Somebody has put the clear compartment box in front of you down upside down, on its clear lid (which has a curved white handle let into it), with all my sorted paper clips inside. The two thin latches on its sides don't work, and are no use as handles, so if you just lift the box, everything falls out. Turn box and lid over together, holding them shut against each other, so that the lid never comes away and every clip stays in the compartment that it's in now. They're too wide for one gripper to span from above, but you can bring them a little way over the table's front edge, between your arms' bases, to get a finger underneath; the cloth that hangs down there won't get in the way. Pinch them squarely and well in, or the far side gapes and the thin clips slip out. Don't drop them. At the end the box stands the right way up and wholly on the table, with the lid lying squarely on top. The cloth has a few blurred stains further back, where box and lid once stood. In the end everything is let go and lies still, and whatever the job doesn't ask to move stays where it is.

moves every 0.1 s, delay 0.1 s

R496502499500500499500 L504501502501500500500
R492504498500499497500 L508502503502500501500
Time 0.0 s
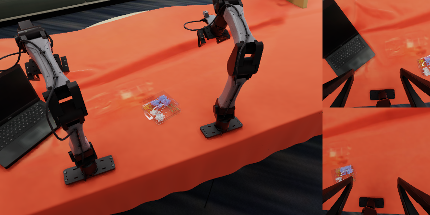C543 R556642516483589542593502536098 L392640451486588545594498534098

R481511494498498497500 L520504507505499500500
R472516490497498497500 L531505510509499499500
R467520488496498498500 L537503511513498497500
R467520488497500498500 L537502513515496496500
R467519489498500498500 L535502515515495495500
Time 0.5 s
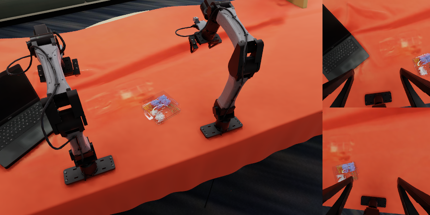C543 R544650512483592535590501543098 L405644454490585551595494529098

R478511494 L522500513512494496500
R478512495499502498500 L522500513512494495500
R476515495498502498500 L526501513513494494500
R468523492496500496500 L535504513514496493500
R474521494495500497500 L527501511512496494500
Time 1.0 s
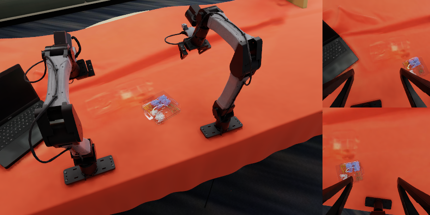C543 R532656508484594531589500547098 L420648458496579561595484527098

R475521495496501497500 L525500512513495493500
R474521495496501497500 L527501513513495491500
R468524491496499496500 L535504512514496489500
R474521493496500496500 L526500510512495491500
R475522494496500496500 L526499508513495490500
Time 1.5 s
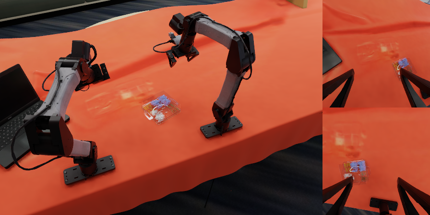C543 R520664504486596524586500551098 L434653460504572569593472523098

R474522494496500496500 L528499507513495489500
R468526492495499495500 L534503504513496487500
R475521494496499496500 L526500504511496489500
R474519495497499497500 L525499502510495488500
R472517495497499498500 L527499499511496487500
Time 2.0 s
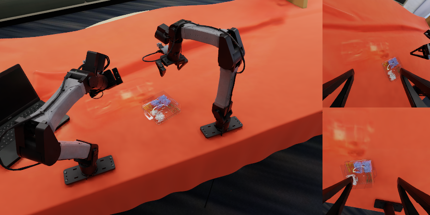C543 R510674501491598516585499553098 L446657460512564576589459520098

R465520493496498497500 L534502495511497486500
R471517495497498497500 L525500496509496488500
R472518494496499497500 L524499496508495487500
R472517493496498497500 L524499495508495486500
R469518493495498497500 L526502492507496486500
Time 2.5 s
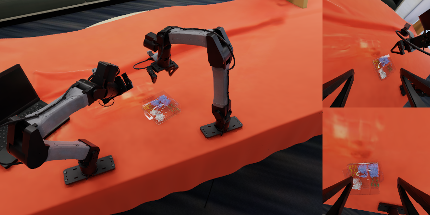C543 R499683499495599512583498556098 L460661455523556580583446514098

R473517492495498497500 L520500493506496488500
R479515492495499497500 L515498496506495489500
R483511493496499498500 L511496497506495490500
R485509493496499498500 L510497497505496491500
R487509493496499498500 L508497498504496493500
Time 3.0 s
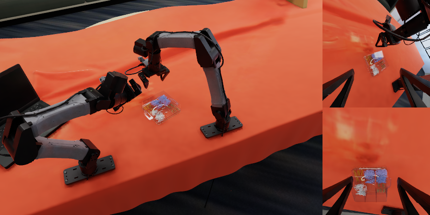C543 R490689498497600508581498559098 L469663451529550581577437511098

R490508493496499498500 L506497499504497494500
R491507494496499498500 L505498498503497495500
R492506494497499498500 L504499498503497495500
R492506494497499498500 L504499498502498495500
R493507493497499497500 L504500498502498496500
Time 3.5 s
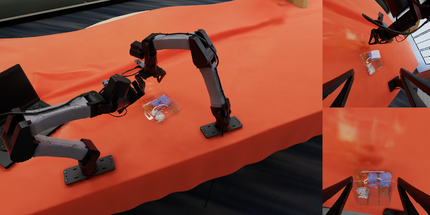C543 R486692498498600506580499560098 L472664450532547582574433510098

R494505493497499497500 L502499499502498497500
R496504494497499497500 L501498500502498497500
R500502494497500498500 L498498501502497498500
R501501494497500498500 L498499501501497499500
R502501494497500497500 L498499501
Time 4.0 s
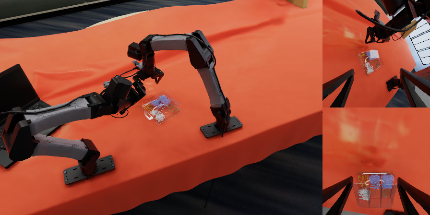C543 R484693497498600505580499560098 L473664449533546583572431510098

R502501494498500497500 L498499501
R502501495498500498500 L498499501
R502502496
R501501498
hold
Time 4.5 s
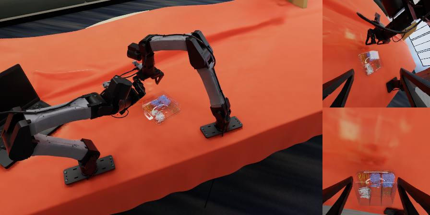C543 R484693496499600503580499560098 L473663449531545584572431511098

hold
hold
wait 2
R499499500499500499500
R500500500
R500502500495499496500
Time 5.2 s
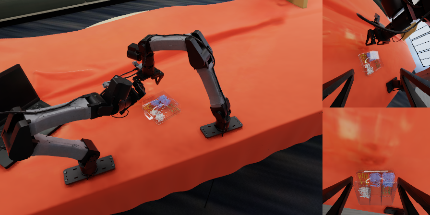C543 R484693496500600502580499560098 L473663449531545584572431511098

R502505499492499494500
R503511500489499491500
R506515499487499489500
R510521498485499488500
R511525498485499487500
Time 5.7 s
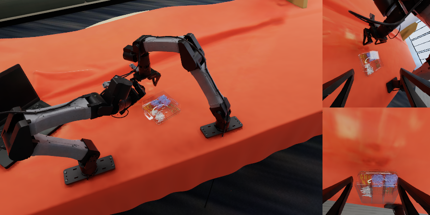C543 R482698496508599491579499561098 L473663449531545584572431511098

R513526496486499489500
R511524495488499490500
R511520495490499492500
R508511498493499495500
R509509498494499497500
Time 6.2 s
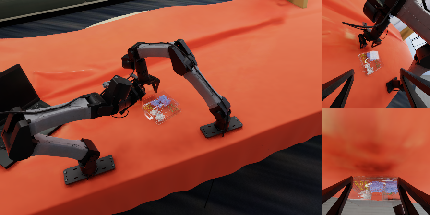C543 R483708495519596479579498561098 L473663449531545584572431511098

R509508499495500497500
R509509499496500497500
R509512498496500497500
R509512498496499497500
R509513498496499497500
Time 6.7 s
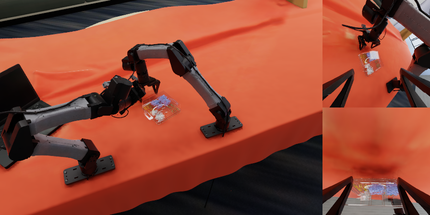C543 R484710494520595477579498561098 L473663449531545584572431511098

R508514499497500497500
R508513499497500497500
R508510499497500498500
R508508499497500498500
R508506499497500498500
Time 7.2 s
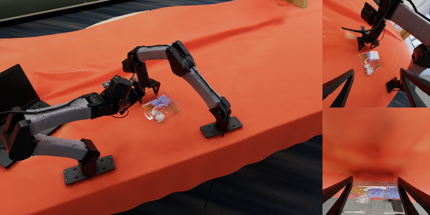C543 R484712494521595476579498562098 L473663449531545584572431511098

R507505500498500498500
R507505500
R507504500
R505503500
R502502500
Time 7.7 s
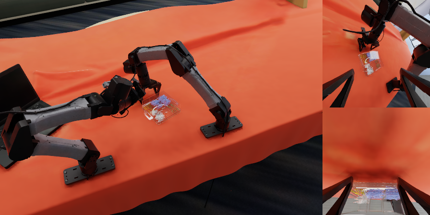C543 R486713494522594474579499561098 L473663449531545584572431511098

hold
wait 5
R502496497500500501500 L503501498501501498500
R503491495501500502500 L506503496501501497500
R505489492 L515506489501502493500
R506487491502500503500 L521508484501501489500
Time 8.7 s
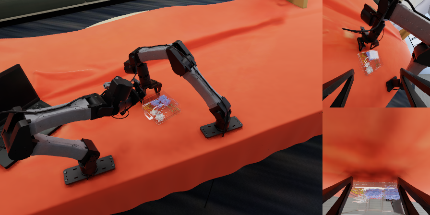C543 R487713492522594473579499561098 L475665448534545583571430508098

R505487493503501504500 L526509480502500485500
R504488494503502504500 L526509479502498482500
R501488495503503505500 L520505485502496483500
R500488496503504504500 L520503485501496482500
R501488496503505504500 L521502483501495481500
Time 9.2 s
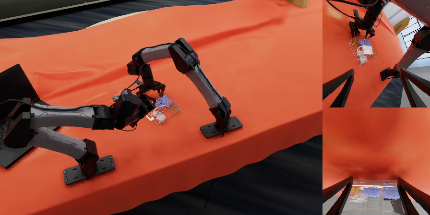C543 R491713490522594473580499560098 L487671437546539580560420504098

R500488496503505503500 L519503483501496483500
R502488494502506503500 L519505481501497482500
R504488493502506503500 L518503480500496480500
R504488492502506503500 L516502482500496482500
R505488491502506503500 L517502479499497482500
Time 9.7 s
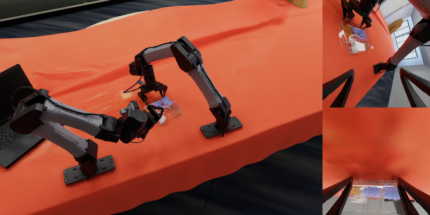C543 R494713488520594473583499556098 L498676425556530577546411502098

R505489491502507503500 L517502478499496481500
R505489491502506503500 L515502479499497483500
R505489490501507503500 L515504478499497483500
R505489489501507503500 L515503477498497482500
R505489489501506503500 L514503478498497484500
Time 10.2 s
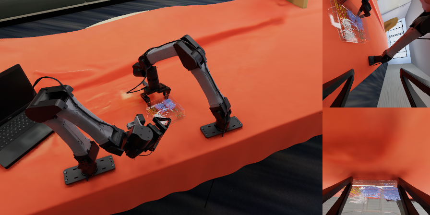C543 R497713485518594472586499551098 L505680414562523575533406501098

R506489487501507503500 L514504477498497484500
R506490486502507503500 L515504477498496484500
R505490486502506503500 L515503479498496485500
R504490484501506503500 L517502477497496485500
R503490483501506503500 L520498474497496483500
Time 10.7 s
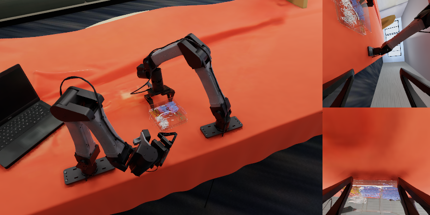C543 R502713481516594471589499545098 L512687403566517573523403501098

R503490483501505503500 L518499476497497485500
R504490481501505503500 L517505476497497487500
R504490479501505503500 L517508476497496488500
R503491481501505503500 L516509477498497490500
R503491479501504503500 L514515478499496492500
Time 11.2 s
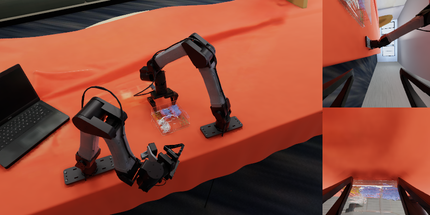C543 R506713474515594470591498541098 L520691391569510571512401503098

R503491477501505503500 L512520480500495493500
R502491479501504503500 L510520483500495495500
R504491474501504503500 L508523486500495496500
R504492472501505504500 L506523489500494496500
R507492466501505504500 L504522492500494497500
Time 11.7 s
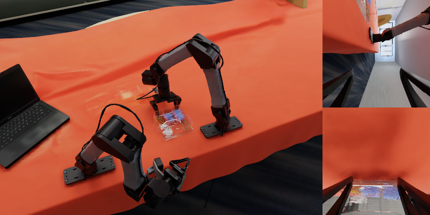C543 R510713465514594470593498537098 L525701382568506573506400503098

R507492463500505504500 L501519495500495498500
R506493461500506504500 L498509500500496498500
R507493461500507504500 L498504502500496498500
R508493458499508504500 L498503502500497499500
R509493457499508504500 L499504502
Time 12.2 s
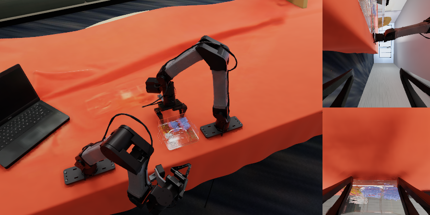C543 R515713451513595471594498535098 L526704381566505575504400503098

R508493456499508504500 L499504502
R506493458498508504500 L499504502
R502493466498508504500 L498504502
R500493471498508504500 L498504502
R499493476498507504500 L499503501
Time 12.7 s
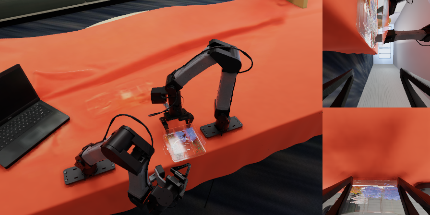C543 R520713437511595470595498531098 L525704381565505576503400504098

R499493478498506504500
R499493480498505504500
R498493483498504504500
R497493487498503503500
R497494490498503502500
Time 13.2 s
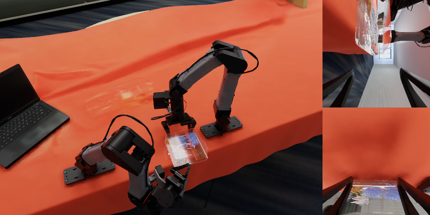C543 R521713431510595470596498527098 L525705382565505576504400503098

R498496490498503502500
R500498489498502501500
R501499488498502500500
R502500489
R502500491
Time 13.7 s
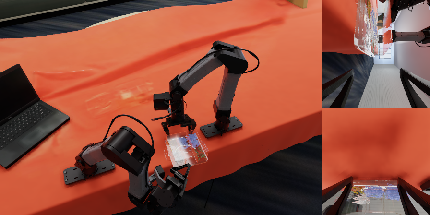C543 R521713429510595469597498526098 L525705382565505576504400503098

R502500493
R502499495
R502499495
R502499495
R503500495
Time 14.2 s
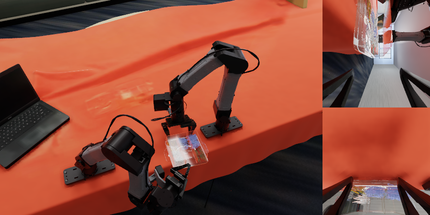C543 R521713429510594469597498525098 L525705382565505576504400503098

R503500497
R503499498
R502499498
R502499499
R502499499
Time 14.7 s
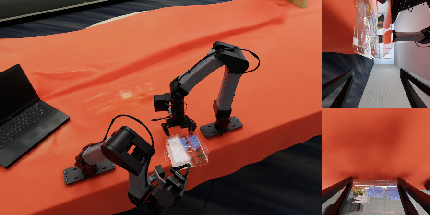C543 R521713428509594468597499524098 L525705382565505576504400503098

R502499500
R502499500
R502499500
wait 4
R500498505 L499500502
R499496509 L498500504500499500500
R496488520501500500500 L496501509501498500500
R492480529502500501500 L494501514501497500500
R487468531506499504500 L492501519501495501500
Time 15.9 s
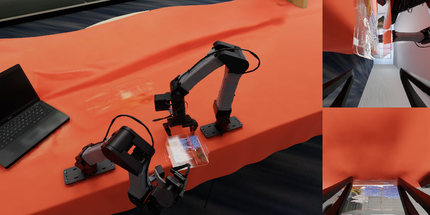C543 R524712431514593466597494523098 L525705382565505576503400503098

R484459529510498507500 L490500522501494501500
R487457526512497508500 L491499520500494500500
R492456528513498507500 L491498518500495500500
R495457531514499506500 L491497517500495499500
R496457535514500505500 L491496517500494499500
